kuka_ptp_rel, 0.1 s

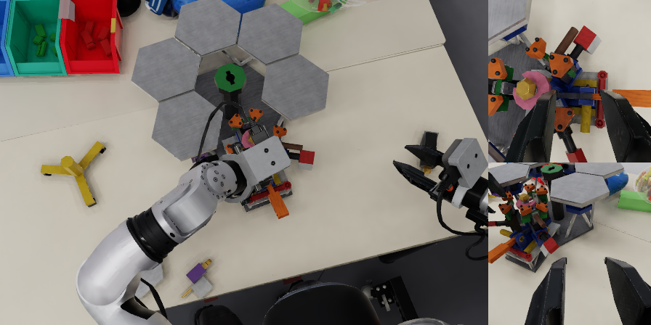R joints 13 -67 -47 -22 66 47 40, 266 -227 206, 74 58 -35, 59 -80 -6, 30. L joints -95 50 -61 -9 -68 60 -23, 313 -13 168, 31 -58 -75, -95 -24 -20, 34. Camera 83 70 929, 30 -7 -95, -22 -98 0

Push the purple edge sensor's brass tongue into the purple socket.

R: GRIP(29.4)
L: PTP_REL {A1 -0.38, A2 1.16, A3 -1.81, A4 -0.89, A5 4.05, A6 -3.63, A7 -3.98}
L: GRIP(33.7)
